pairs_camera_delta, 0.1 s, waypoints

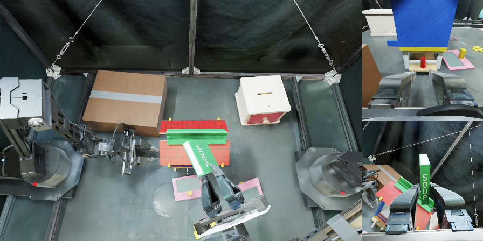R 60 107 462, -42 -86 29, 77 -51 -39, 16. L -90 119 770, 96 12 25, 0 90 -44, 22. Camera 792, -1 -42 -91

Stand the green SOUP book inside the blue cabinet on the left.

R: position x=-19 y=+85 z=+43 rotation rx=-14.7 ry=-7.7 rz=+4.1 grip=-16 | L: position x=+0 y=+0 z=+0 rotation rx=+0.0 ry=-0.3 rz=-0.3 grip=+1
